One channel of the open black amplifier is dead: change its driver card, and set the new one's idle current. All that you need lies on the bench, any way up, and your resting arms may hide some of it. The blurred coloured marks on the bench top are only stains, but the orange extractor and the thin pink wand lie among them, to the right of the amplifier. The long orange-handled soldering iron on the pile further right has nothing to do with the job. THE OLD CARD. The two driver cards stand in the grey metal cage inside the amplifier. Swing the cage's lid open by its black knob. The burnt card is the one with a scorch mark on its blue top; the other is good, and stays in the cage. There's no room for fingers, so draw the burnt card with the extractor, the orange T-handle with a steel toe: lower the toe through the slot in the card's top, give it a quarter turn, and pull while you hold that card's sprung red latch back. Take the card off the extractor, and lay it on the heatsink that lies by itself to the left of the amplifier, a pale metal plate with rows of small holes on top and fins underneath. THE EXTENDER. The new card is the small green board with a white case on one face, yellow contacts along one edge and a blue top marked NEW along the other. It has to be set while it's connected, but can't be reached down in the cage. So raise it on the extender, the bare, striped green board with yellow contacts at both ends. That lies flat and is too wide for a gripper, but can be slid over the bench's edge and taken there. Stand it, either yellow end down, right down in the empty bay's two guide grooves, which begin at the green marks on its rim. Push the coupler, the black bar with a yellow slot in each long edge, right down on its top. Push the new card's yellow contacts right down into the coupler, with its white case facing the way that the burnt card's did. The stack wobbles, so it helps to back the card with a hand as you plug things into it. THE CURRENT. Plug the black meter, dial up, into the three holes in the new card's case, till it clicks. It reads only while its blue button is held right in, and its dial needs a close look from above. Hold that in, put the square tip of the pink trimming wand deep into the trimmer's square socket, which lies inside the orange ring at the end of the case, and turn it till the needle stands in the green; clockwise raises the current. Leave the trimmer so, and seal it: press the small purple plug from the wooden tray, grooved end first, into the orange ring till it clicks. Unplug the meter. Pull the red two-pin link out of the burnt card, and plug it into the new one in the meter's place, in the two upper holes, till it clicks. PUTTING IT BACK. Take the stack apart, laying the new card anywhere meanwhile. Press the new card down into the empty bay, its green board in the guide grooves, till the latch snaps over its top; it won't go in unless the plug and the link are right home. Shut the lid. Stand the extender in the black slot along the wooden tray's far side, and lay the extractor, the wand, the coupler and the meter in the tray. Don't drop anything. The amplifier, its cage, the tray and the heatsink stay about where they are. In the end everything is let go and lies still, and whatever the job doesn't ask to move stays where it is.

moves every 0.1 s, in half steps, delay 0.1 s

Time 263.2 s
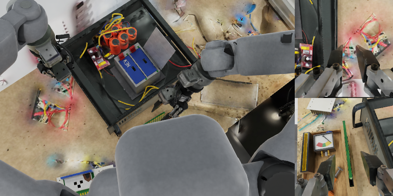C574 R503787322447577464445501584042e609669332 L431768345511598486419500441020e385656283

R513462579504500499500
R509468578504498499500
R503480550
R503478550502500498500
